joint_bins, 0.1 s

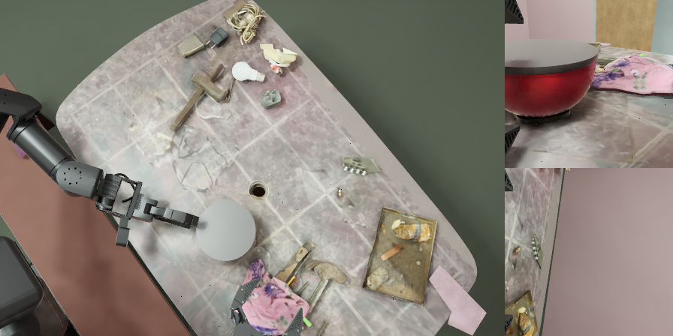R joints 3 -10 -33 -148 -8 67 43, 485 -333 260, 92 28 -26, 29 -96 -1, 108. L joints -54 51 -95 -125 -36 28 -5, 415 -60 79, 60 -74 -32, -20 25 -95, 95. Camera 417 -301 1476, 15 19 -97, 79 -61 0

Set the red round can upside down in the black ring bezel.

128 128 128 128 128 128 128 255 127 140 128 115 127 128 127 255
